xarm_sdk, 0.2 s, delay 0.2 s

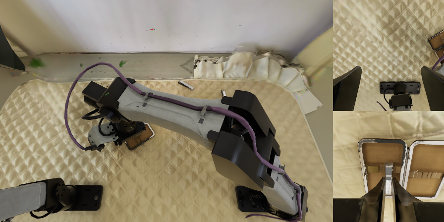R 203 112 28, -15 19 -97, 83 56 -2, 9. L 271 354 310, 47 1 -88, 0 -100 -2, 87. Camera 57 -3 547, 41 2 -91, 0 -100 -2
right.set_servo_cartesian([203.3, 112.4, 28.0, -178.8, -14.1, 123.8])
right.set_gripper_position(93)
left.set_servo_cartesian([271.1, 354.2, 309.5, -178.8, -28.3, -0.8])
left.set_gripper_position(850)

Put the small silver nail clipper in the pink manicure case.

right.set_servo_cartesian([204.6, 114.3, 22.4, -179.2, -14.0, 123.4])
right.set_gripper_position(213)
